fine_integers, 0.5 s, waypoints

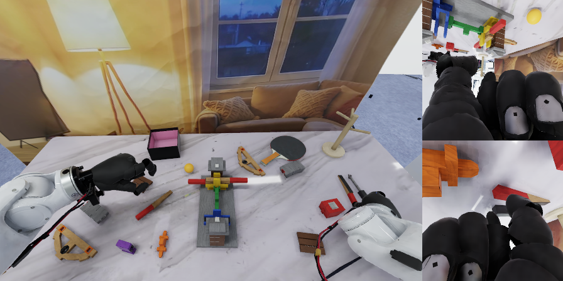R 445 -503 37, 50 -3 -87, 7 100 1, 23, tips -55 -114 189, -43 -145 199, -50 -116 104, -25 -109 113, -14 -106 107. L 450 168 198, -4 -76 -65, 85 -36 38, 19, tips -18 124 206, -7 139 204, -23 116 122, -2 109 119, 11 106 112. Camera 164 -9 619, 72 1 -69, 0 -100 -2
44489,-50280,3711,923,26207,-137,2324,-5460,-11397,18949,-4349,-14530,19931,-4974,-11577,10361,-2546,-10875,11271,-1410,-10646,10733,44990,16751,19802,20511,11299,-5698,1938,-1772,12357,20601,-653,13865,20402,-2328,11611,12161,-244,10938,11923,1127,10621,11157

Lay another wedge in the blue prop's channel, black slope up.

46043,-50573,1065,936,26188,-184,2619,-5391,-11462,18931,-4340,-14512,19922,-4977,-11580,10359,-2546,-10875,11270,-1407,-10644,10738,44985,16742,19802,20512,11302,-5693,2245,-1692,12410,20569,-647,13849,20390,-2328,11611,12160,-244,10938,11923,1121,10627,11148
